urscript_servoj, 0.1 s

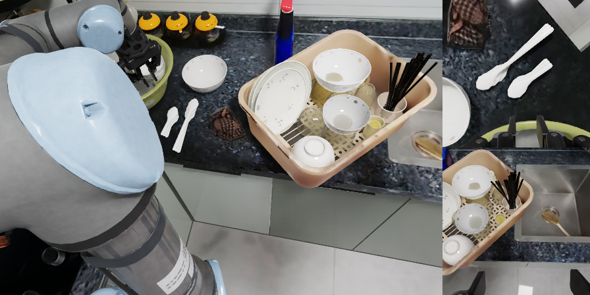R joints -71 -52 -112 -77 82 15, 369 -307 428, 50 2 -87, 3 -100 0, 88. L joints -61 -102 -99 -68 86 158, 568 383 184, 6 -5 -100, -76 65 -8, 25. Camera 52 -4 761, 49 21 -85, 21 -97 -12
servoj([-1.2398, -0.9118, -1.9543, -1.3481, 1.4258, 0.2548]) # right
rq_move(0) # right
servoj([-1.0730, -1.7804, -1.7222, -1.1809, 1.5008, 2.7630]) # left
rq_move(183) # left

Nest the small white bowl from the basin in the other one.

servoj([-0.9388, -1.9262, -1.6074, -1.1728, 1.5195, 2.9608]) # left
rq_move(184) # left
